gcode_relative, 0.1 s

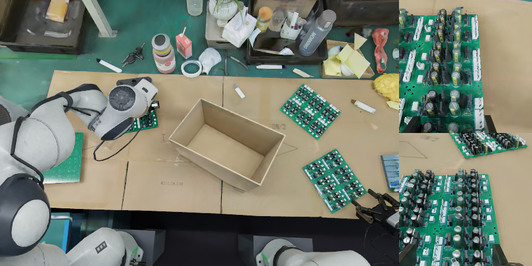R 242 -616 48, 70 41 -59, 51 -86 -1, 77. L 543 244 107, 30 4 -95, 18 -98 1, 66. Camera 164 7 1073, 28 1 -96, 4 -100 0

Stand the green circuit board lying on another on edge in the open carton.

T1 G91 G1 X0.0 Y0.0 Z0.0 A0.0 B0.0 C0.0 S77.9
T2 G91 G1 X9.1 Y2.1 Z10.9 A-0.6 B4.6 C0.2 S25.8
